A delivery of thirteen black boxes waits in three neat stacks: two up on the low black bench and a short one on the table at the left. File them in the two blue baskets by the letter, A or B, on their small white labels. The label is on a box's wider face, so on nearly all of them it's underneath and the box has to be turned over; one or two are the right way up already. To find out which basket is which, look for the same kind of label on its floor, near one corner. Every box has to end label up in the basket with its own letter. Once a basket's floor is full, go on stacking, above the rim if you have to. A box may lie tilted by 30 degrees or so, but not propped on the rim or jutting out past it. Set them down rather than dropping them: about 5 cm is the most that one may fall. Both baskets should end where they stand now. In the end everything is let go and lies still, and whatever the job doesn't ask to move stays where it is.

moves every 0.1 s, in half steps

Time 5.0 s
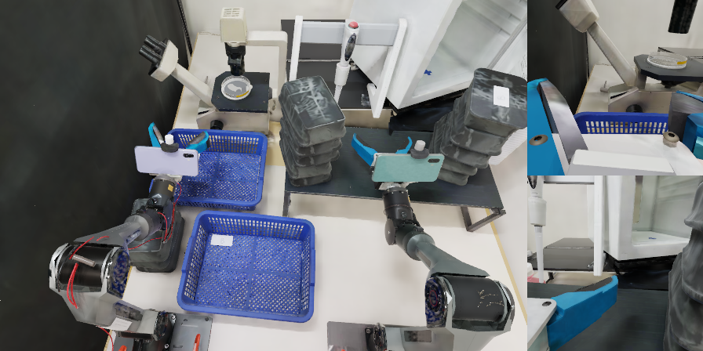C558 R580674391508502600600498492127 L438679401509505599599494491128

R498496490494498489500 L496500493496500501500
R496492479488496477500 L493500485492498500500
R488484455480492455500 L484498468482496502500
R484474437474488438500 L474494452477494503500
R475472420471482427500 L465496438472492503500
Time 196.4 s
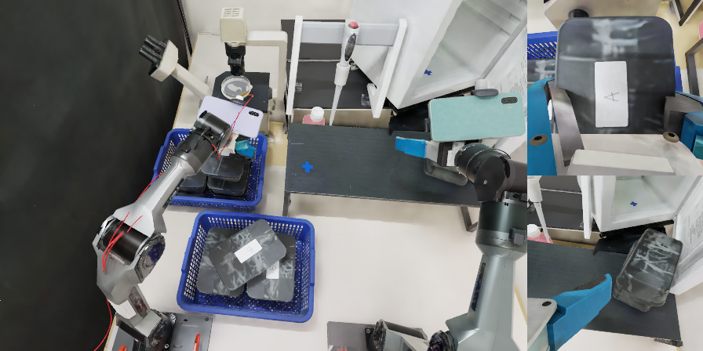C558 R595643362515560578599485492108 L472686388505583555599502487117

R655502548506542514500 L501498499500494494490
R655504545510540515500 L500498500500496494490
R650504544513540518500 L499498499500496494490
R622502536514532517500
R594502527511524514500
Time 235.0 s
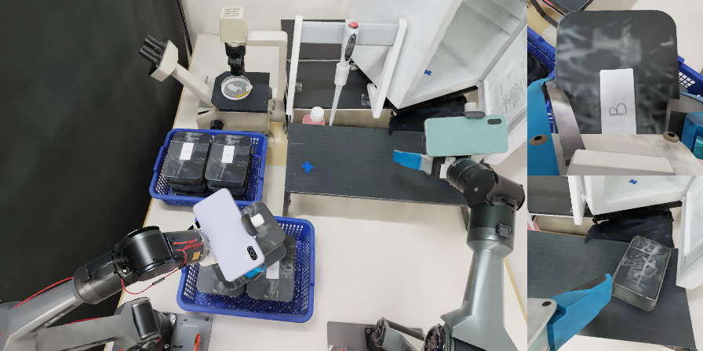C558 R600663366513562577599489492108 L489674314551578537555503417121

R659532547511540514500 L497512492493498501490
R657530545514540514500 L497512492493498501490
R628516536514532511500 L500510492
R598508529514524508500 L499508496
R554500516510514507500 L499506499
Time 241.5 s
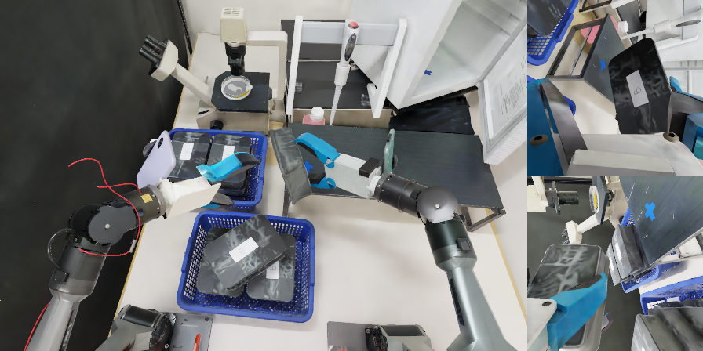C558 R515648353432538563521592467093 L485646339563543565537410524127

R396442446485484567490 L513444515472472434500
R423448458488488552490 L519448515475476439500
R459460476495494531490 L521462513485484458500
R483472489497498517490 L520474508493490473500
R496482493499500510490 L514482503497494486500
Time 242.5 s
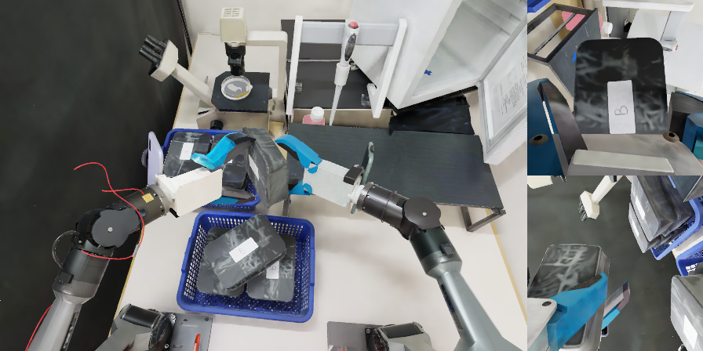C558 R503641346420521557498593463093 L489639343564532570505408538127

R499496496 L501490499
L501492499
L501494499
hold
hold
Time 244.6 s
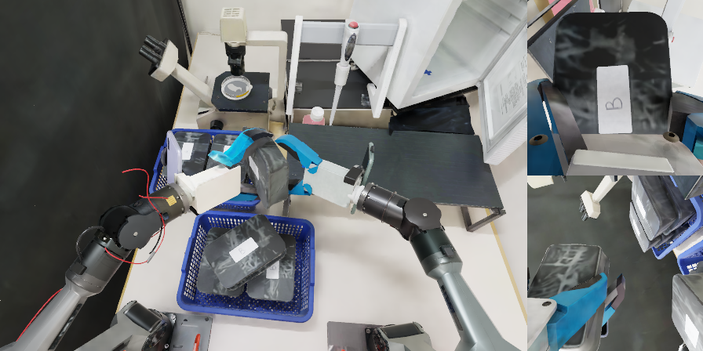C558 R503641346420520557497593463093 L499638344566528570500407537127

L499506507
L500502506
hold
hold
L499500501500500500475
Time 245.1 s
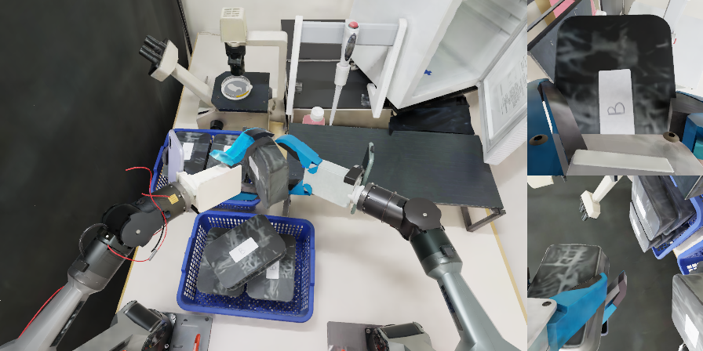C558 R503641346420520557497593463093 L499639345566529570501407537127

L500500500500500500475
L500498500499500499484
L500500500499500499484
L500500500500500500484
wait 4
R500500500500498500516
R500500500500498500516
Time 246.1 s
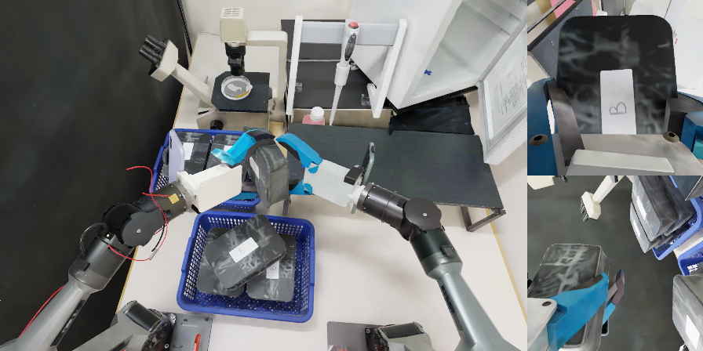C558 R503641346420520557497593463097 L499639345566529570502407537119

R499500499500498500512
hold
hold
hold
hold
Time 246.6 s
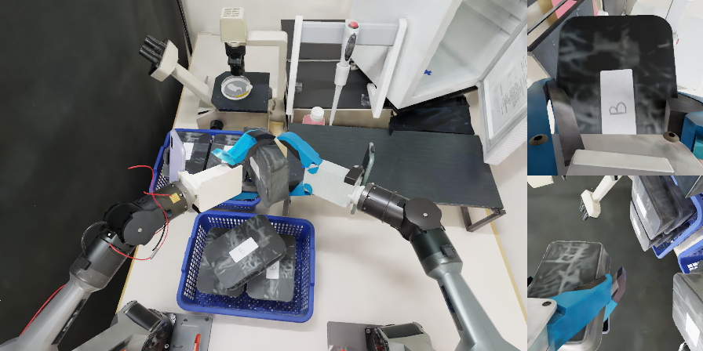C558 R503641346420520556497593462109 L499640345566530569502407538119

R511502506
R524504507
R540494491515496484500 L491498497506502506490
R548484474531490471500 L486500497511504514490
R532478453549484453500 L483502497529512536490
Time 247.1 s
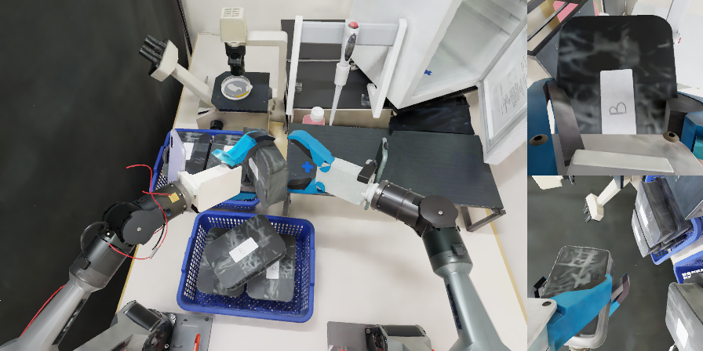C558 R510639345421521557505596471109 L498641345565531569507407535119

R514474438562480440500 L484500499543520556490
R499482438567480431500 L483498506554524570490
R497490443567480429500 L482504513559526580490
R494504452564478429500 L483512514559528586490
R493514462562476429500 L482514516557530587490
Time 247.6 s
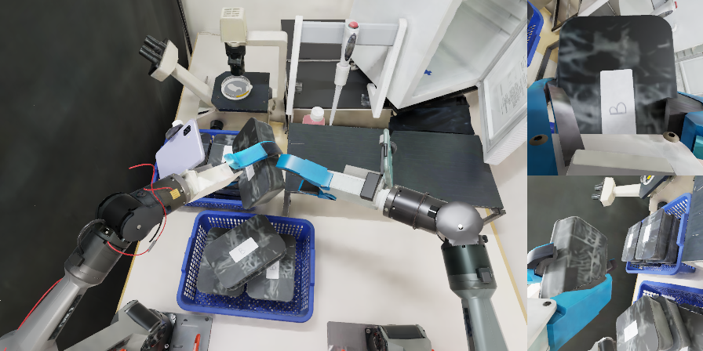C558 R509635333423532555549585519109 L495640346562536570555417495119

R488524472560474430500 L482514516557530587490
R487526482559474432500 L482514516556532589490
R486524489559472434500 L480512517553532589490
R486520494560470439500 L476512519552534590490
R487518496562468440500 L475510520552534590490
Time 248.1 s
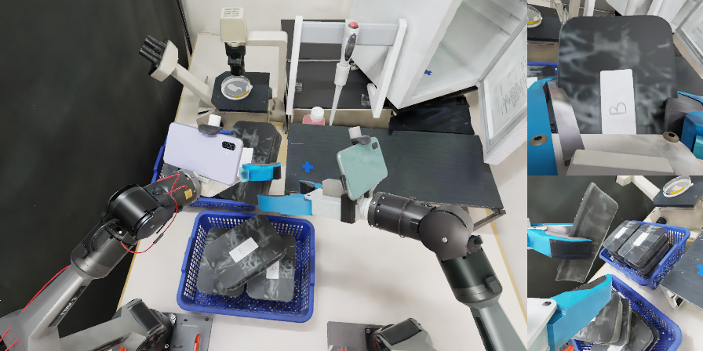C558 R505640326427545551568546557109 L492642348556544570583462458118

R487518499562466440500 L476508521552534593490
R489516500560466441500 L476506521549534590490
R490512502559466446500 L476502524548532589490
R492506506548472457500 L479500521537526573490
R492502509538478467500 L483500517529520559490
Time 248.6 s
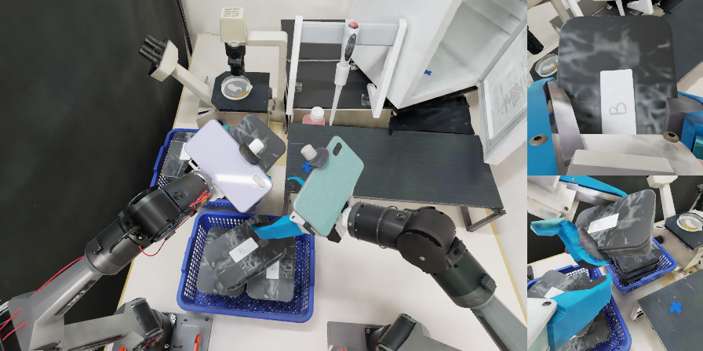C558 R502645323433554550556492583109 L489643351545552572571529435118

R496500510524488481500 L487500513517510537490
R499500510514496491500 L490498510512504520490
R499498510508498497500 L492498509509502511490
R499498510506500497500 L493498507506502508490
R499496510506500497500 L494500506504502507490
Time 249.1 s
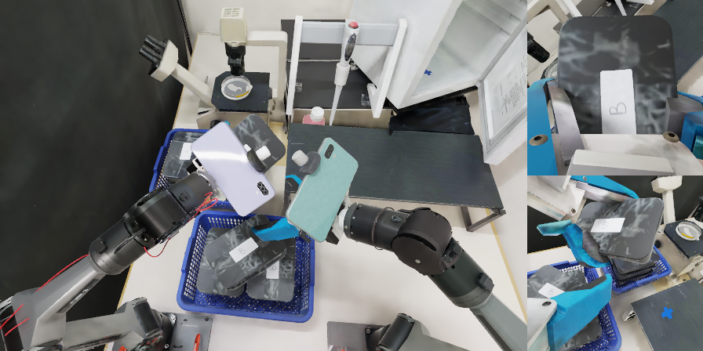C558 R502645323434555551552485584109 L488643352542553573565538435118

R499496510507500499500 L494500506504500507490
R499496507 L494500506504500507490
R497494506 L496500504
R499496504 L497504503
L500506500
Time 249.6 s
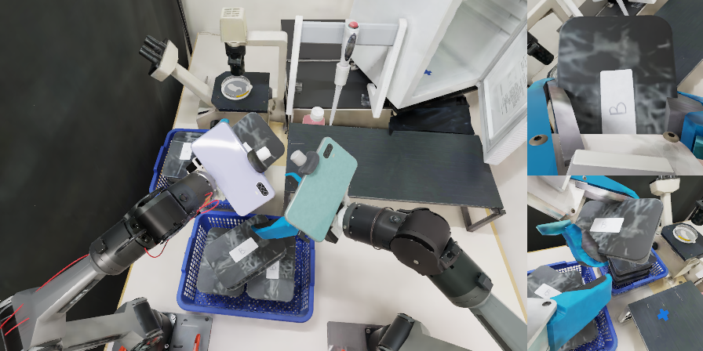C558 R502644324434554552552483584109 L487642353541552575564541435118

L500506500
L500504500
hold
hold
hold
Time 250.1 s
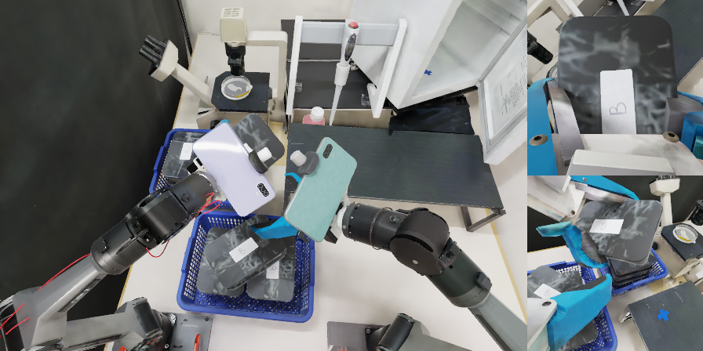C558 R502645324434554552552483584109 L487643352541553574564542435118

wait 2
R510496501499502501500 L504512482494502497490
R520496505497506503500 L508524463487502496490
R548492514497514509500 L523558428473504496490
R568490516493522513500 L534582399460502495490
R582488519493528516500 L523572368455508483490
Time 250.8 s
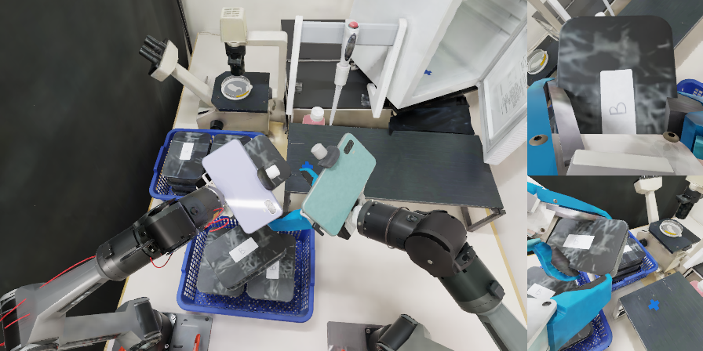C558 R510643328437551559561486578109 L492652341543563565561533428118

R588488519493532518500 L507550350454512472490
R591492516493534518500 L484538345457516466490
R589494515495534517500 L473536348459518465490
R581494512497532517500 L479558396467512482490
R574496511499530516500 L492578439475506497490
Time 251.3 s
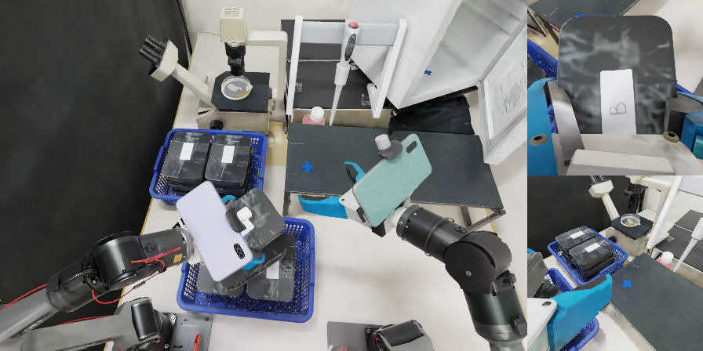C558 R528640333447545572579494561109 L489661315559568544556504418118

R552498507499522513500 L500562477484502504490
R534498500497516509500 L506540491490500502490
R513502496497506506500 L508514497494498497490
R503504494 L510504496497498494490
R499506493 L508500497497498494490
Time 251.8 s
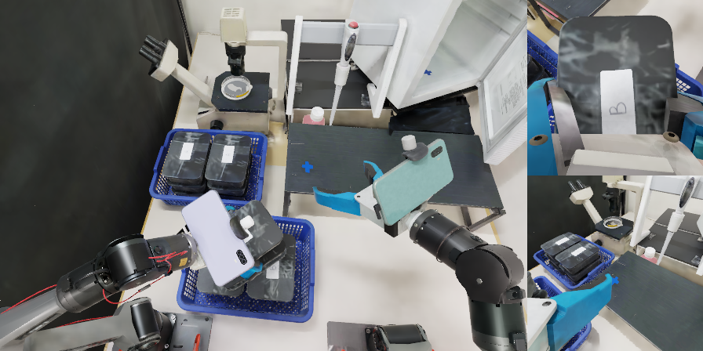C558 R537639335455541579586498550109 L487670313556573540555502417118

R494506492 L508498497497498494490
R494506492 L507496499
R494506492 L506496497497498494490
R496504493 L506496497
R497502494 L504498496
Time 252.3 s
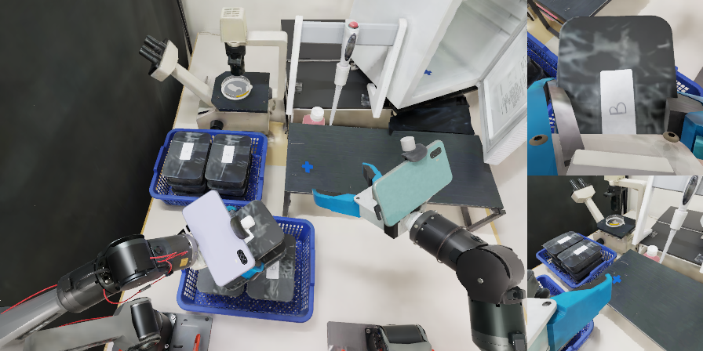C558 R536640334454542578586500551109 L488670313557572539556501417118

hold
hold
L500500500500500500514
L500500500500500500510
L500500500499500501507
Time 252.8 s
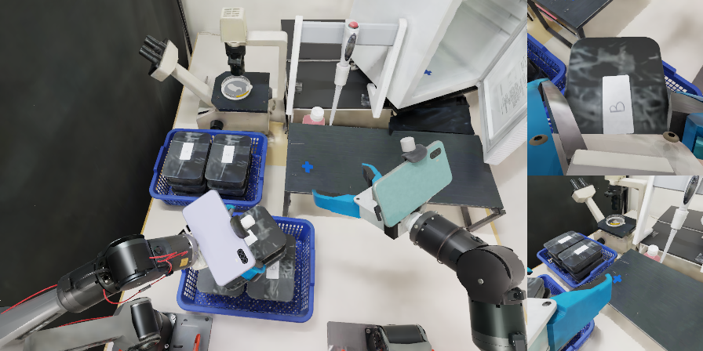C558 R536640334453542578586500551109 L489670313558572539556500417126

hold
hold
hold
L497502500
L497504500
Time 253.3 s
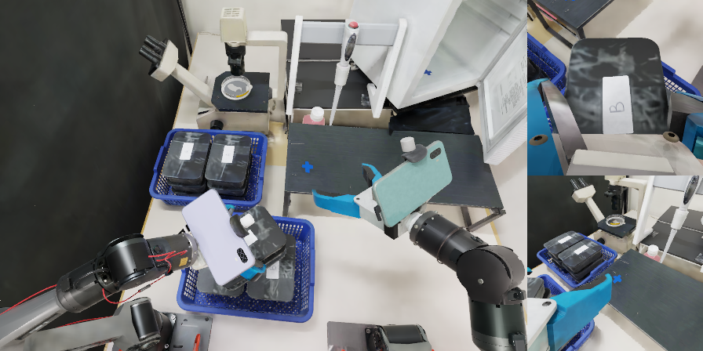C558 R536640334453542578586500551109 L489669313558572539556500417126

L497504500
hold
hold
L500492500
L500484500
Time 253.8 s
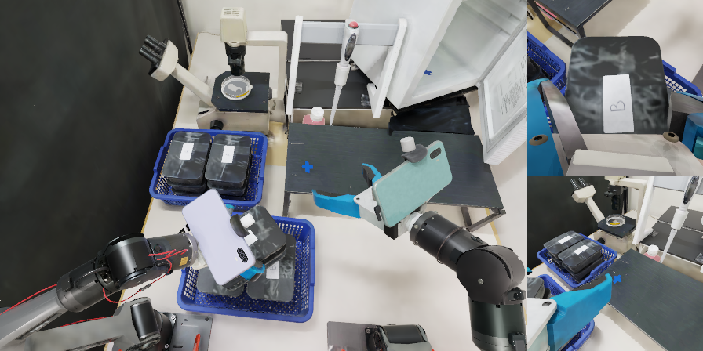C558 R536640334453542578586500551109 L488669313557572539556500417126

L497444497508502489500
L491408494514502477500
L483384489518504470500
L474370483519506463500
L474396483518506470500
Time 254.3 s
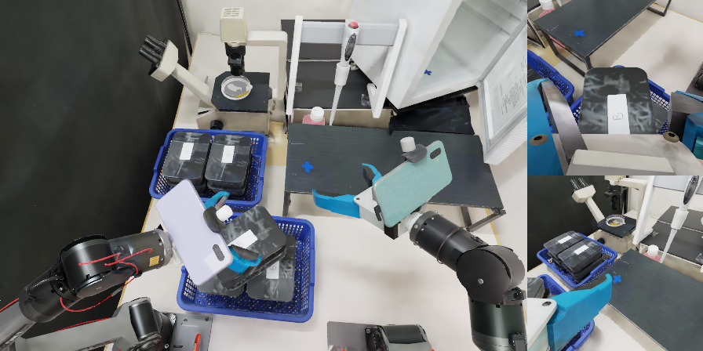C558 R536640334453542578586500551109 L486651312568558544555499417126

L481424482514506477500
L490456487507504487500
L496478493503502494500
L497490497
L499494496
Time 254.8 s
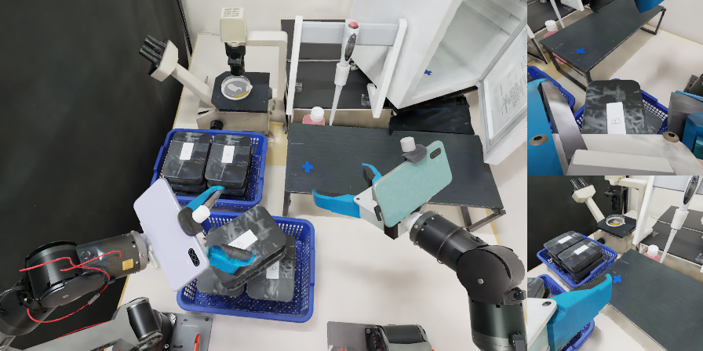C558 R536640334453542578586500551109 L484644310573552545553498415126

L499494499
L499494499
L499494499
L499494499
L499496499
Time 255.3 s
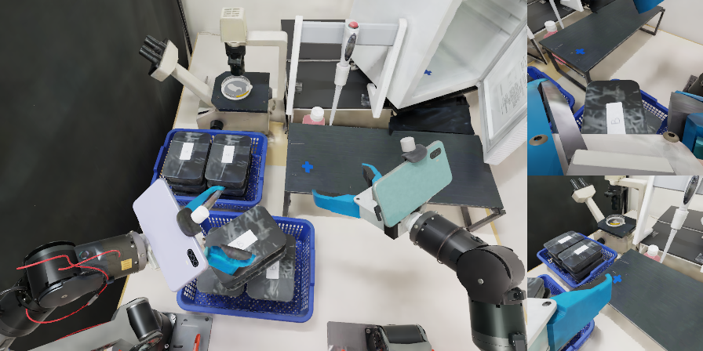C558 R536640334453542578586500551109 L484643310573552544553498415126

hold
hold
hold
hold
hold
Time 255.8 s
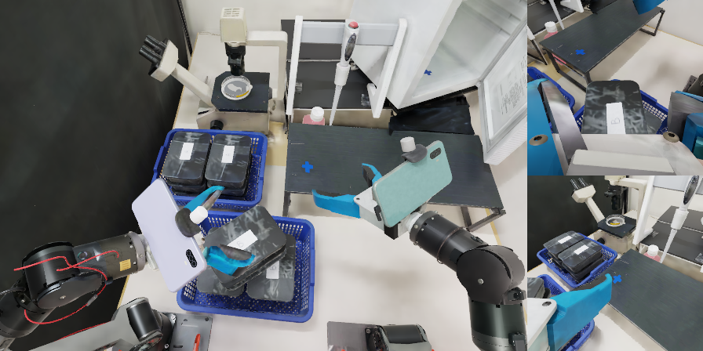C558 R536640334453542578586500551109 L484643310573551545553498415126

hold
hold
hold
hold
hold
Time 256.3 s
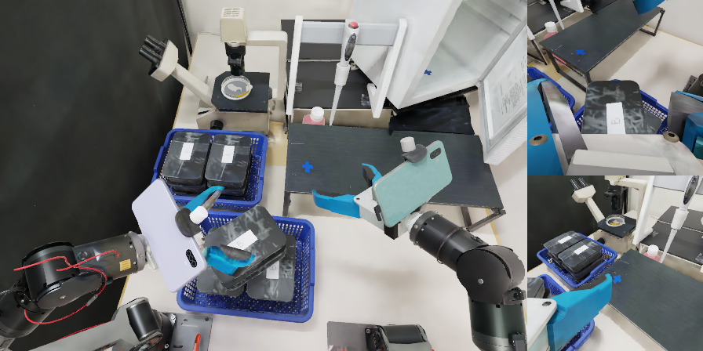C558 R536640334453542578586500551109 L484643310573551545553498415126

hold
hold
hold
hold
hold
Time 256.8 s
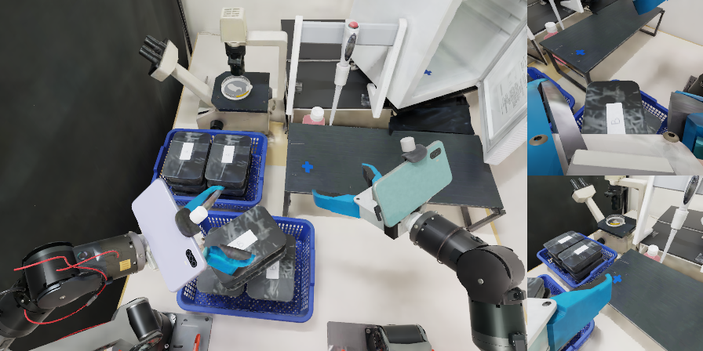C558 R536640334453542578586500551109 L484643310574551545553498415126

done
